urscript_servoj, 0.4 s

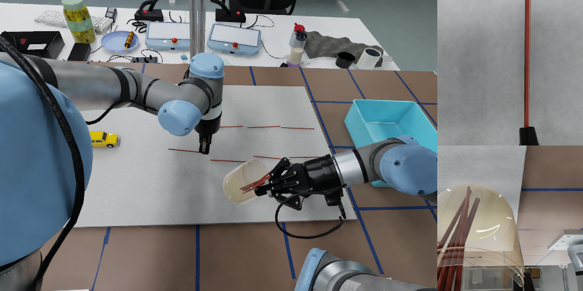R joints 60 -110 144 -82 -41 39, 289 -151 169, -1 87 -50, -100 -1 1, 4. L joints -117 -118 -99 -52 89 -110, 487 -26 64, 0 0 -100, 99 -13 0, 2. Camera 4 2 711, 61 -9 -79, -5 -100 7
servoj([1.0534, -1.9159, 2.5108, -1.4248, -0.7126, 0.6777]) # right
rq_move(243) # right
servoj([-2.0395, -2.0636, -1.7234, -0.9155, 1.5518, -1.9225]) # left
rq_move(250) # left

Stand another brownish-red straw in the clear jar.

rq_move(255) # right
servoj([-2.0397, -2.0617, -1.7166, -0.9232, 1.5481, -1.9191]) # left
rq_move(254) # left
